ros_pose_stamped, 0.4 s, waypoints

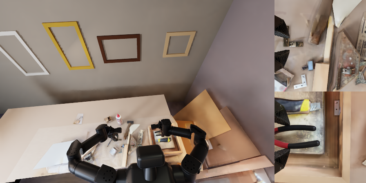R 413 -223 70, -1 -4 -100, 100 1 -1, 51. L 396 277 70, -1 -26 -97, -100 5 0, 28. Camera -49 58 1336, 66 -3 -75, -7 -100 -2
right_pose: {position: {x: 0.4128, y: -0.2229, z: 0.0702}, orientation: {x: 0.703, y: 0.711, z: -0.015, w: 0.011}}
right_gripper: {position: 0.0515}
left_pose: {position: {x: 0.3963, y: 0.2770, z: 0.0701}, orientation: {x: 0.684, y: -0.718, z: 0.090, w: 0.096}}
left_gripper: {position: 0.0283}

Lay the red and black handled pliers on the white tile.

right_pose: {position: {x: 0.4128, y: -0.2229, z: 0.0622}, orientation: {x: 0.703, y: 0.710, z: -0.014, w: 0.011}}
right_gripper: {position: 0.0105}
left_pose: {position: {x: 0.3955, y: 0.2766, z: 0.0706}, orientation: {x: 0.685, y: -0.716, z: 0.090, w: 0.095}}
left_gripper: {position: 0.0274}
